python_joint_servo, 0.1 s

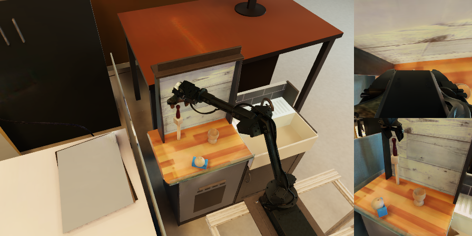R joints 31 28 -23 -15 61 38, 426 211 224, 45 -1 -89, -4 -100 -1, 47. Camera -270 427 931, 65 -19 -73, -29 -96 -1
arm.servo_j([0.544, 0.483, -0.405, -0.259, 1.058, 0.661])
arm.gripper.move(0.047)

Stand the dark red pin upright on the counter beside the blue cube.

arm.servo_j([0.548, 0.507, -0.387, -0.263, 1.030, 0.672])
arm.gripper.move(0.034)
